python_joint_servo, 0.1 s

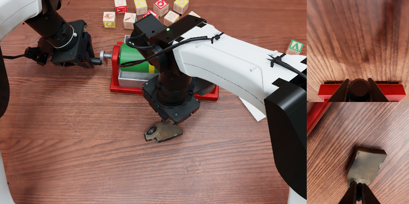R joints 38 112 79 -60 -8 87, 265 -25 65, -11 8 -99, -78 -63 4, 6. L joints -4 128 96 -56 22 -89, 420 153 39, -1 -39 -92, 100 -10 3, 18. Camera -2 2 715, 42 0 -91, 0 -100 0
right.servo_j([0.668, 1.946, 1.384, -1.050, -0.136, 1.526])
right.gripper.move(0.006)
left.servo_j([-0.070, 2.234, 1.670, -0.986, 0.389, -1.551])
left.gripper.move(0.018)

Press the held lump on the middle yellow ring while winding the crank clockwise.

right.servo_j([0.689, 1.925, 1.302, -0.972, -0.156, 1.519])
right.gripper.move(0.000)
left.servo_j([-0.073, 2.238, 1.636, -0.987, 0.374, -1.564])
left.gripper.move(0.014)
